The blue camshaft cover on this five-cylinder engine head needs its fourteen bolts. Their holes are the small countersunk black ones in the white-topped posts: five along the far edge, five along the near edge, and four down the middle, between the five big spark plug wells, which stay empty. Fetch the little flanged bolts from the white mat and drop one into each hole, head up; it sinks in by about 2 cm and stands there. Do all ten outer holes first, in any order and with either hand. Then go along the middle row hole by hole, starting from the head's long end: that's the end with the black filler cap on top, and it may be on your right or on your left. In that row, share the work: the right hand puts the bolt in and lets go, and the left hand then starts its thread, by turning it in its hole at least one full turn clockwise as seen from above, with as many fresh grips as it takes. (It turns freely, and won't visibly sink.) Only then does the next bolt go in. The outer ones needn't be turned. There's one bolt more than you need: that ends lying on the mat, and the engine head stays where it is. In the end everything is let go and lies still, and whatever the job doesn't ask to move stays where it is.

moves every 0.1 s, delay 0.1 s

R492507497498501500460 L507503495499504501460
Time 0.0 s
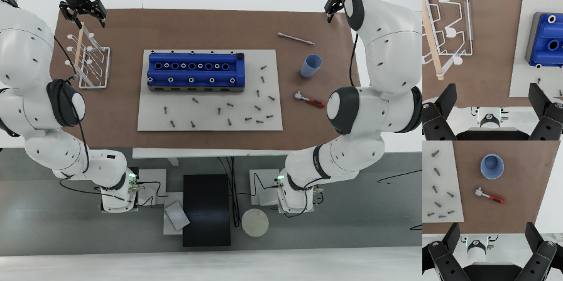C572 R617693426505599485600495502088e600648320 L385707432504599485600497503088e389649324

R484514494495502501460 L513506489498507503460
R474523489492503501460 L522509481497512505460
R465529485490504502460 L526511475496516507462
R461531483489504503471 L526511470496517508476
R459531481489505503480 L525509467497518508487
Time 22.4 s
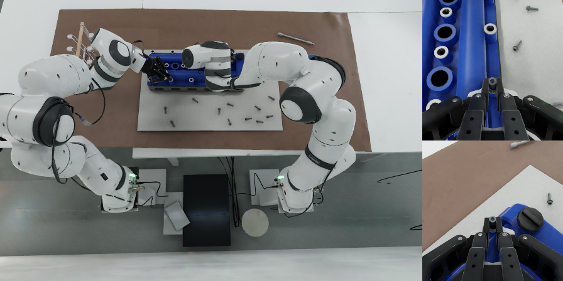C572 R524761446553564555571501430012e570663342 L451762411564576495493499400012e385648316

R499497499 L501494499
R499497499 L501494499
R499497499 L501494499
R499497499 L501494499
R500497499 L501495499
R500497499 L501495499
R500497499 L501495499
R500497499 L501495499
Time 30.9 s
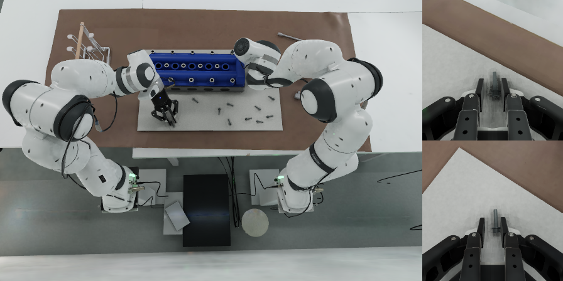C572 R566784439542586530556501417024e586656338 L453784363532576443413499450024e396649322

hold
hold
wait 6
R500501499500501500475 L500499499500500500475
R500501499500501500475 L500499499500500500475
R500501499500501500476 L500499499500500500476
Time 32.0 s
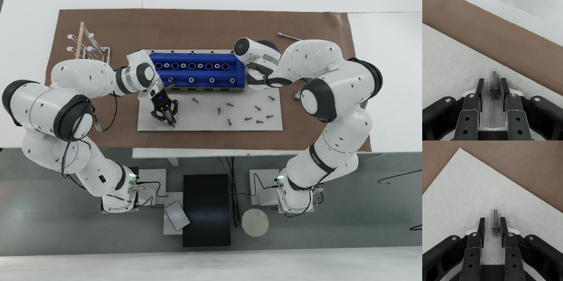C572 R566784439542586530556501417018e586656339 L453784363532576443413499450018e396649322

R500499498500500500488 L499499499500500500487
R500499498500500500488 L499499499500500500487
R500499498500500500488 L499499499500500500487
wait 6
R500499498
R500498498 L499498499
R500494498 L499494499
R500490498 L499490499
R500487498 L499487499
R500484498 L499486499
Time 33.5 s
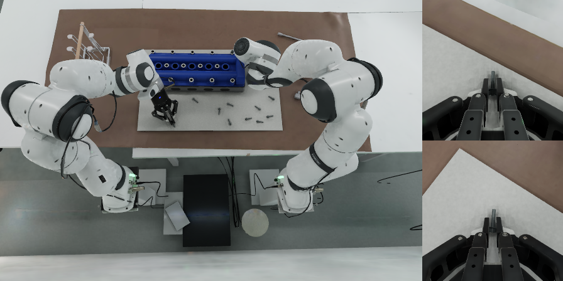C572 R566784439542586530556501417012e586656338 L453783363533576443413500450012e395649322

R500484498 L498489499
R501485498 L496493499
R501488497 L495496499
R502489496 L495498499499499503490
R502490496 L495498499499499503490
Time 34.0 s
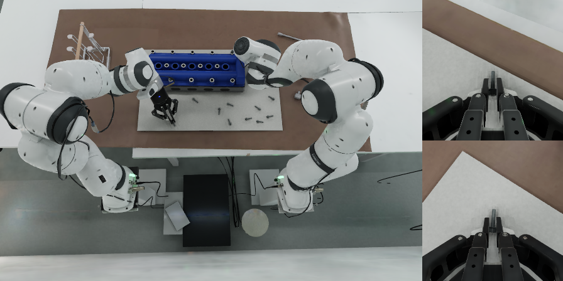C572 R566782439542585531556502417012e586656338 L454780363534575444413502450012e393649320

R502490496 L496498500499499503490
R502491496 L497498500
R502493495 L498498501
R501496496 L498499501
R501499497
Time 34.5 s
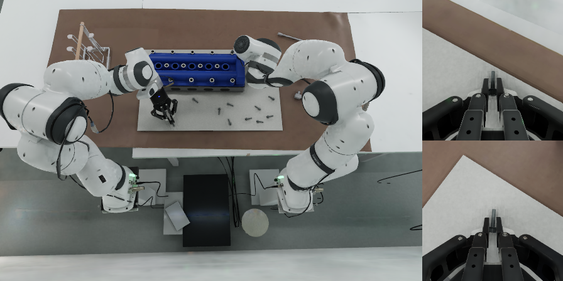C572 R566780439542585530556502417012e587655336 L453780363533576443414499449012e393648320

R501502498
R500502500
R500502501
hold
R499501501
R499501501
R499501501
R499501501
R499501501
R499501501
R499495501498500503490 L501494501503501502490
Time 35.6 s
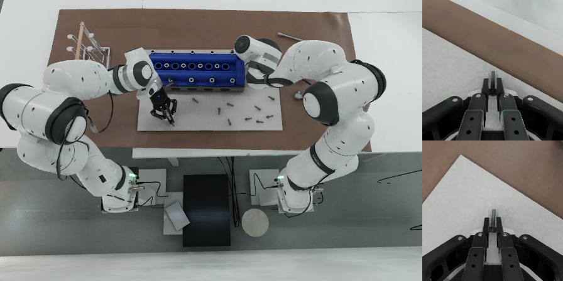C572 R566780438543586530556501417012e587655336 L453780363533576443414499449012e393648320

R498490501496500505490 L501488502507501504490
R497478501493499510490 L503475505513501507490
R495467502491499514490 L505465508518500508490
R493460501491499517490 L507459510522500508490
R491457500491499517490 L507458511523499508490
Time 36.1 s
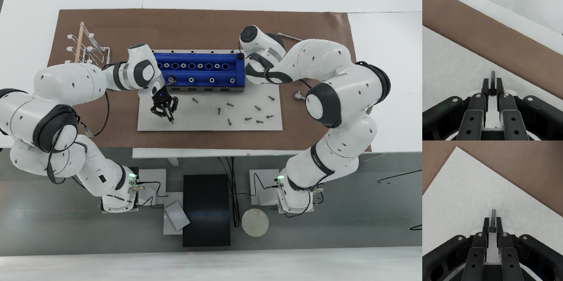C572 R565776436533592520555498417012e589653333 L453774365523584451412496452012e387647314

R488459496490499517490 L508462514523499508490
R486462492489499516490 L509466516523500508490
R483466490489499516490 L511471521522501509490
R481468489489499516490 L514474525522501510490
R479471488488499516490 L517477530522501510490
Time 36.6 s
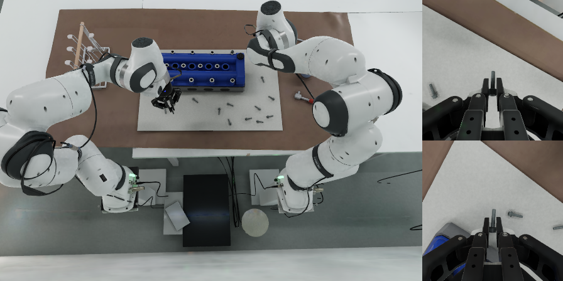C572 R559762433509599506556500417012e591650326 L455759371511597478412499452012e378647300

R478472487488499517490 L520478533521501510490
R477475486488499517490 L522481535521501510490
R476477486488499517490 L524484537521502510490
R476480485487499516490 L526489539520502510490
R475481484487500516490 L528494540519502510490
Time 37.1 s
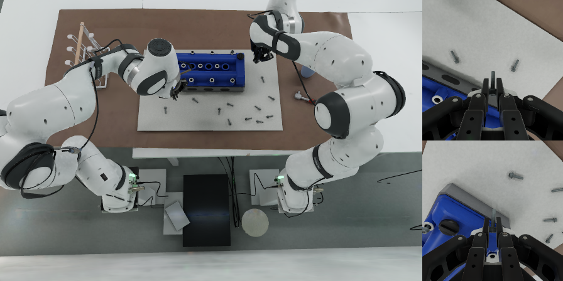C572 R549753426485598490558501418012e592649324 L460748382496600508412500453012e380647297

R475484484487500517490 L530500542519502510490
R474488485487500517490 L532504544519502511490
R474492485487500517490 L534509544518502511490
R474496486487500517490 L535512543518502511490
R473500486487500517490 L534517540517503510490
